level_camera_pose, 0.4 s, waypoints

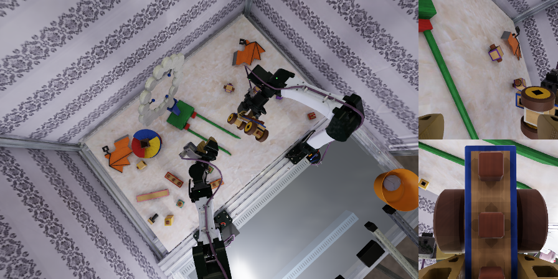R 140 798 183, -56 60 -57, 83 39 -41, 31. L -17 817 82, 17 32 93, 55 -82 18, 66. Camera 950, -1 99 11, 100 1 0
R535700296444560443583539459031 L496704270517532593555418518066

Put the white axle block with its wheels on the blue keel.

R547703292478591466591507460000 L478707249496565576543432560065
